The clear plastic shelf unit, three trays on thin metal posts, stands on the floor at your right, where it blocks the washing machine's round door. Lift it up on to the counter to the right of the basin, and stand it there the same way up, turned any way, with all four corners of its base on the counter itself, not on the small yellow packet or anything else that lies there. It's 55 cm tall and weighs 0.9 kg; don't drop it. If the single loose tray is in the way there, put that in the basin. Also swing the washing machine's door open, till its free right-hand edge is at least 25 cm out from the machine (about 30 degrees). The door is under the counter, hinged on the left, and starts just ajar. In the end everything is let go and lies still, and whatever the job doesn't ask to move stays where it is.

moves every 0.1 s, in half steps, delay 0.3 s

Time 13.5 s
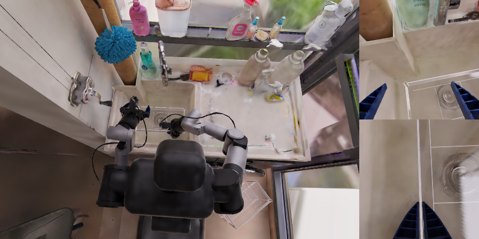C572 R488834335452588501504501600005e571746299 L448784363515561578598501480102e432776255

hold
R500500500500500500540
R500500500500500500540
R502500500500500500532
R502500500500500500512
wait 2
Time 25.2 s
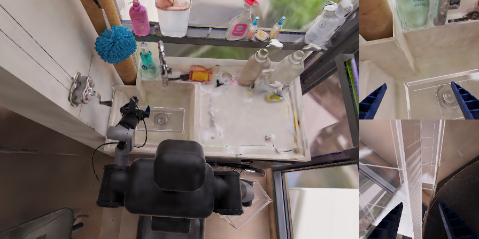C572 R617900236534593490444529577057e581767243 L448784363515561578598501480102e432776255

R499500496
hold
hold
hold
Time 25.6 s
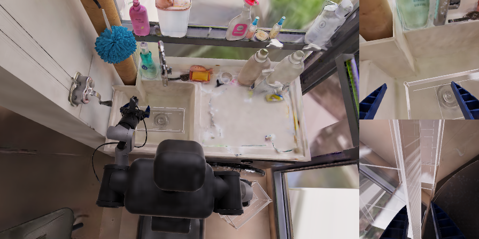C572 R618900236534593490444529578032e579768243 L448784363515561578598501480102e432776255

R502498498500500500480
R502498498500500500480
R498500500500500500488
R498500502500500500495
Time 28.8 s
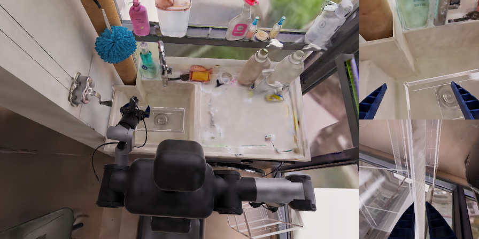C572 R644836223525594476482529594015e621702244 L448784363515561578598501480102e432776255

R529372489495498497490
R527372490495496495490
R527372492497496494490e444404543
R525372494497494496490e438412544
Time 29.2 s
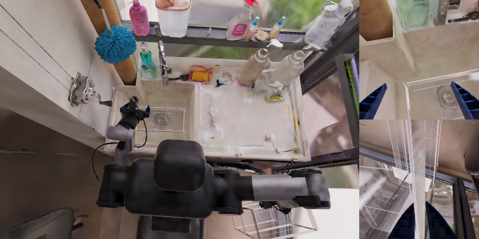C572 R649812224525594476482529594015e616680248 L448784363515561578598501480102e432776255

R523370490493494497490
R523368490495494495490
R523368490497494492490
R519368493497494492490
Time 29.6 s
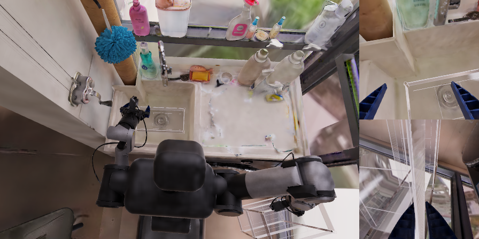C572 R653788225525594477478529593015e606662255 L448784363515561578598501480102e432776255

R518370497497492494490e426454534
R516370497497490494490e430464533
R517366491497492492490
R515364492495492493490
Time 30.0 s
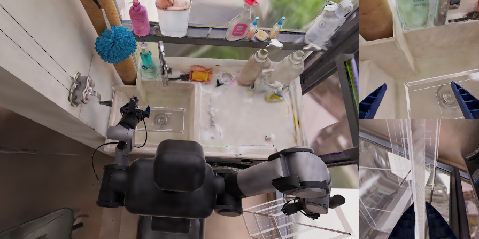C572 R654764225527594478474529592015e592649260 L448784363515561578598501480102e432776255

R512366496495492495490
R510366498497490494490
R510366496497490492490
R508366499497490492490
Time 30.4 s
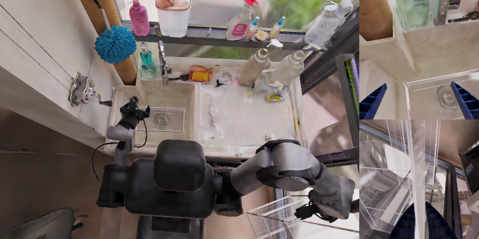C572 R655740226528594480468529590015e579643264 L448784363515561578598501480102e432776255

R504366501497488492490
R502368502497490492490e482496503
R504370501497490494490e492498499
R504382497495492495490
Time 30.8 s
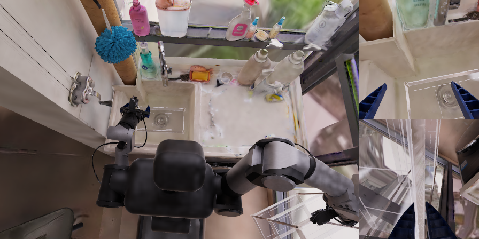C572 R655715228530594482461529587015e571640264 L448784363515561578598501480102e432776255

R503394493495492493490
R502414498497492494490
R502426498497494494490
R501440496497496496490
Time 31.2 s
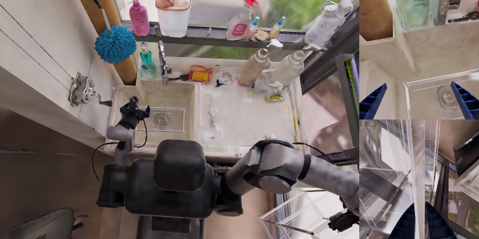C572 R654692229532594484455529584015e570639262 L448784363515561578598501480102e432776255

R503450495
R505470495
R505484493
R503492491
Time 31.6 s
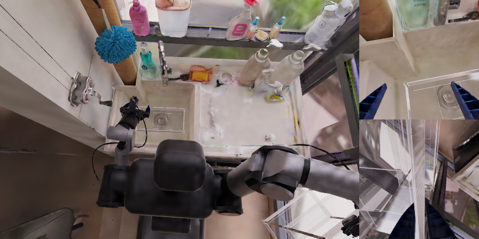C572 R653680230533593486451530582015e571638258 L448784363515561578598501480102e432776255

R501492494
R501492494
R501492496
R502496498
hold
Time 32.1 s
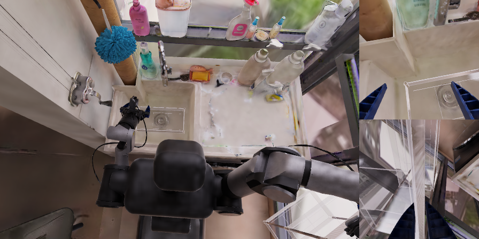C572 R653678230533593485451530582015e572638257 L448784363515561578598501480102e432776255

hold
hold
hold
hold
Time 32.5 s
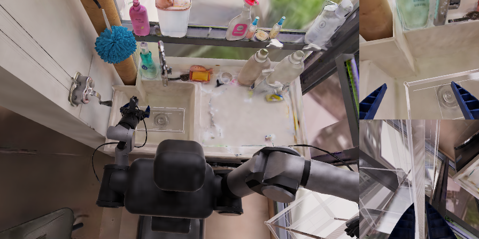C572 R653677230534593485452531582015e572638257 L448784363515561578598501480102e432776255

hold
R499494506500496500490
R498488512500492500490
R493476530502484500490
R491466546502478498490
R489458558502474498490
R490458562500470500490
R488462565500468500490
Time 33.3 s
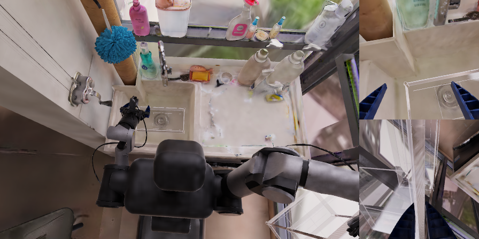C572 R652674233535593487446531578015e571638257 L448784363515561578598501480102e432776255

R488468567502468500490
R487476571502468500490
R485482573502468500490
R483488574502466500490
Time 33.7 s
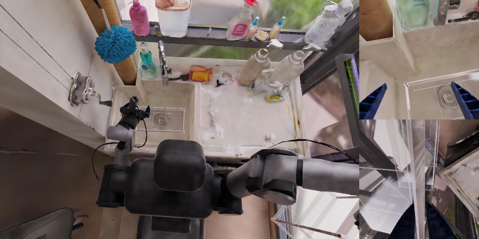C572 R649666245537593494432532566015e570638256 L448784363515561578598501480102e432776255

R482492576502466500490
R480500576502466500490
R477504574500466500490
R477506574500466502490
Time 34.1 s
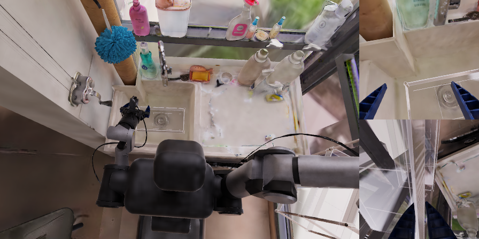C572 R646663259538593503419531549015e569638257 L448784363515561578598501480102e432776255

R475508575500466502490
R471510573502466502490
R469508572502466500490
R469506570502466500490
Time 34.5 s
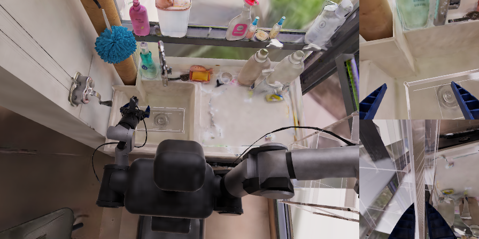C572 R642663273536593511410531529015e566637259 L448784363515561578598501480102e432776255

R465506570500466502490e493496491
R462504569500466502490e496496486
R459500571502462502490
R456498570504462501490
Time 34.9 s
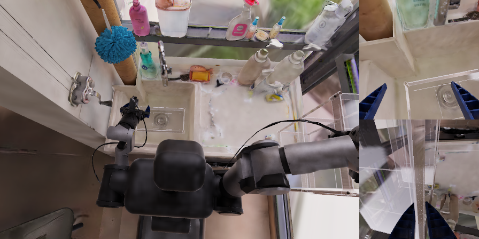C572 R636665287532593519405531507015e563637261 L448784363515561578598501480102e432776255

R453498564502464502490
R449496561502462502490
R449494559502462502490e507500491
R444494557502462502490e508500489
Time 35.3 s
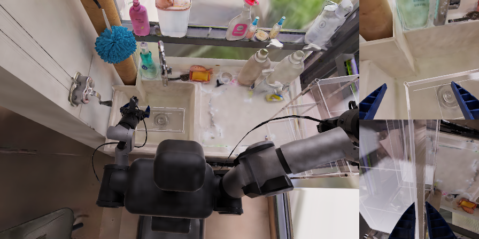C572 R629666300526593526406531484015e562637260 L448784363515561578598501480102e432776255

R440492558502460502490
R438494556502460502490
R441496552502462502490
R441500548501464504490
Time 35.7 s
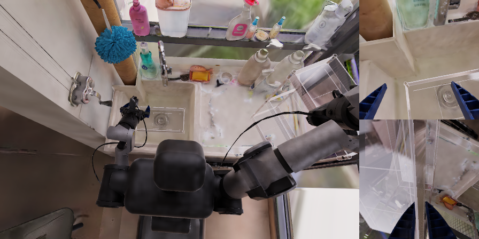C572 R619665311518593531413530461015e563637261 L448784363515561578598501480102e432776255

R439504548501464504490e512502502
R441510548499468504490e511502502
R439510548501468504490
R458506531501480504490
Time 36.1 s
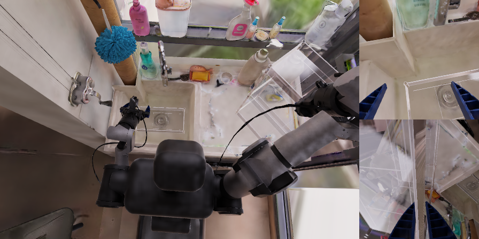C572 R607665321509594534426529440014e563637263 L448784363515561578598501480102e432776255

R468510525498486502490
R468510525498486502490
R464510528499484504490e510504511
R469506523499486504490e513504508
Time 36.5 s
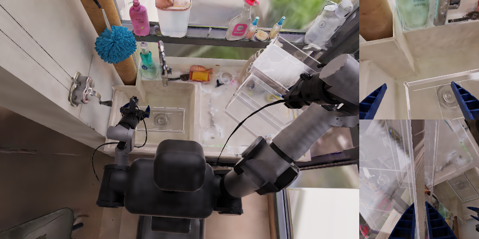C572 R598667328502594534436527428014e564638265 L448784363515561578598501480102e432776255

R475506518501488504490
R478504514501490504490
R485502508500492502490
R485500508500492502490
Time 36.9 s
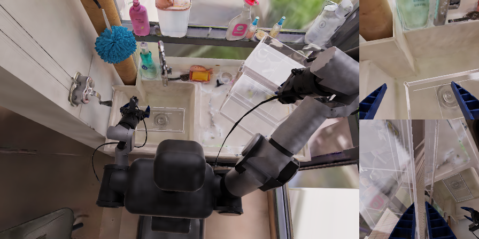C572 R593670333499595532442525423014e565639268 L448784363515561578598501480102e432776255

R483500509500494502490
R481502509501492504490
R481502509501492504490
R485500508501494504490
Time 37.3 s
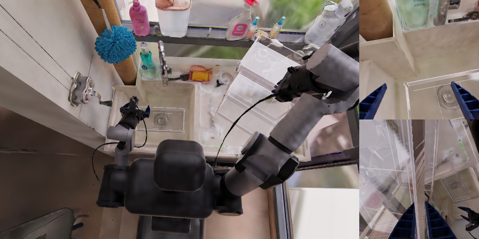C572 R591671335498595531445524420014e565640269 L448784363515561578598501480102e432776255

R490498504
R494496501
R494496499
R494496499
